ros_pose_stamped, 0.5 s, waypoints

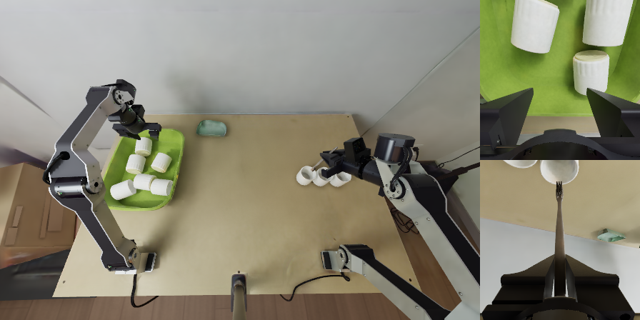R 311 -279 215, 68 35 -65, -45 89 0, 10. L 444 372 116, 12 2 -99, 0 100 2, 72. Camera 40 3 702, 46 -1 -89, -1 -100 1
right_pose: {position: {x: 0.3111, y: -0.2794, z: 0.2151}, orientation: {x: -0.210, y: 0.883, z: 0.099, w: 0.407}}
right_gripper: {position: 0.0102}
left_pose: {position: {x: 0.4438, y: 0.3720, z: 0.1156}, orientation: {x: -0.002, y: 0.998, z: 0.009, w: 0.058}}
left_gripper: {position: 0.0715}

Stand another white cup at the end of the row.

right_pose: {position: {x: 0.3110, y: -0.2793, z: 0.2150}, orientation: {x: -0.209, y: 0.883, z: 0.100, w: 0.407}}
right_gripper: {position: 0.0000}
left_pose: {position: {x: 0.4654, y: 0.4326, z: 0.0907}, orientation: {x: -0.062, y: 0.998, z: 0.001, w: -0.016}}
left_gripper: {position: 0.0724}
